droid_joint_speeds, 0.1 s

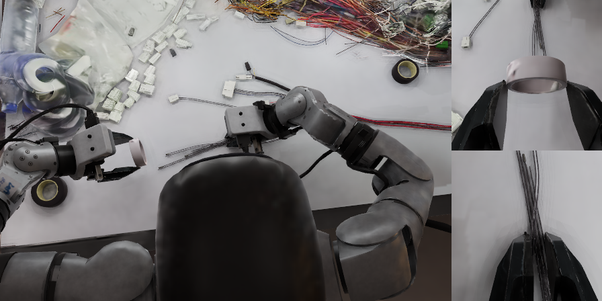R joints -39 -40 45 -5 15 25 54, 230 -14 11, -7 70 -71, 100 8 -1, 12. L joints -77 99 -113 -5 -56 -28 -44, 210 167 75, 14 -77 -62, -99 -17 0, 49. Camera 41 19 742, 23 -3 -97, -12 -99 0

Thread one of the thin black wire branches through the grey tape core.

[0.00, 0.00, 0.00, 0.00, 0.00, 0.00, 0.00, 0.86, -0.08, -0.01, -0.11, 0.02, 0.00, -0.05, 0.01, 0.92]
